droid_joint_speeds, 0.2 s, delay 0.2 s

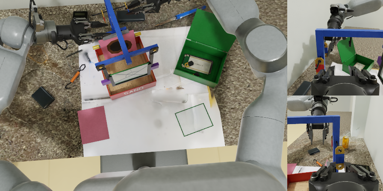R joints 27 69 -90 33 90 14 -78, 648 20 272, -9 91 -41, 99 11 2, 22. L joints 9 -40 18 -79 -45 17 60, 567 102 287, 21 -91 -35, -97 -24 5, 37. Camera 129 1 1044, 24 -2 -97, -7 -100 0

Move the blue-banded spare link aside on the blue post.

[-0.18, 0.08, 0.12, -0.21, 0.16, 0.05, -0.16, 0.83, 0.00, 0.00, 0.00, 0.00, 0.00, 0.00, 0.00, 0.58]
